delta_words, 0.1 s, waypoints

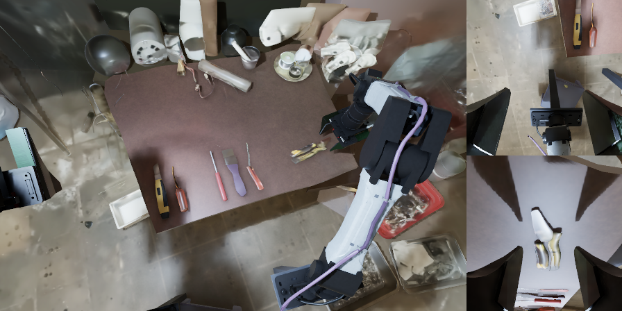R 312 759 367, 0 100 1, 38 1 -92, 62. L -326 394 103, -9 88 47, 98 -1 22, 87. Camera 800, 0 93 38, 100 0 0

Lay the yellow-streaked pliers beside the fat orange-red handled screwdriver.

R left 1 down 25 near 1 tipleft 1 open 1 L right 0 tipaway 0 open 1
